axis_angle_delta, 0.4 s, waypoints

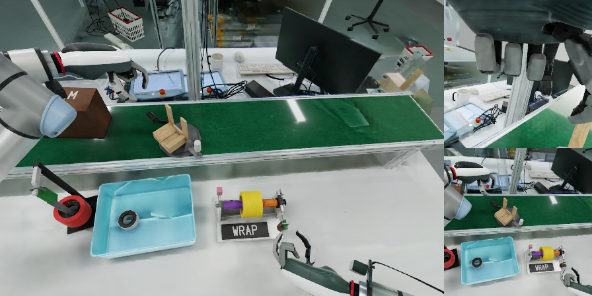R 299 -219 145, 93 7 -37, -8 100 0, 41, tips 30 83 194, 32 140 197, 32 113 125, 3 132 142, -23 143 118. L 664 265 358, -18 -62 -76, 96 -29 1, 43, tips -21 89 196, -24 145 202, -19 114 125, -3 124 104, 16 127 84. Camera 154 25 818, 56 -4 -83, 1 -100 6

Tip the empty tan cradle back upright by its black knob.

right position: 0.0 0.0 0.0; rotation: -0.02 0.17 -0.99 0.2; gripper: 4.7; thumb: 0.0 0.0 0.0; index: 0.0 0.0 0.0; middle: 0.0 0.0 0.0
left position: 0.1 -1.0 -6.6; rotation: 0.40 -0.22 -0.89 30.1; gripper: 4.7; index: 0.1 -0.2 -0.1
